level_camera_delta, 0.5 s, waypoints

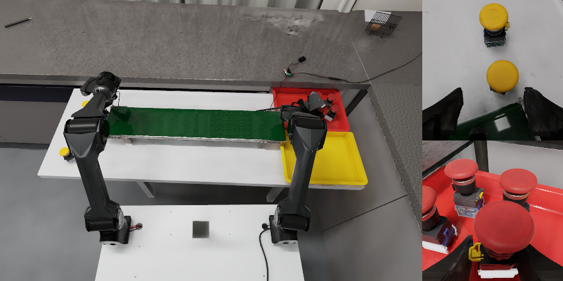R 480 858 636, 82 46 34, 39 0 -92, 39. L -456 791 626, -50 84 19, 38 2 92, 55. Camera 896, 0 87 50, 100 0 0

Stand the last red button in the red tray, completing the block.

R494511506497494500473 L489492508503505507501
